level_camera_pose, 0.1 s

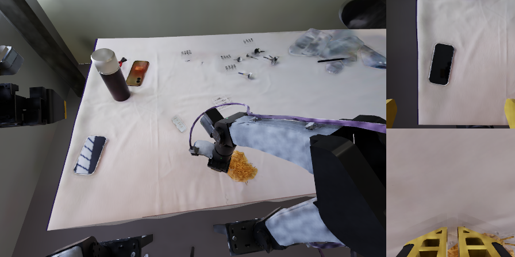R 119 569 184, 1 100 -7, 35 6 93, 5. L -303 273 184, -6 90 44, 99 0 13, 93. Camera 584, 5 86 51, 100 -6 0
R530642296501600493535506593005 L424568296494590544599500513093

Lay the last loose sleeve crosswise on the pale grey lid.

R530640298500600499534501594004
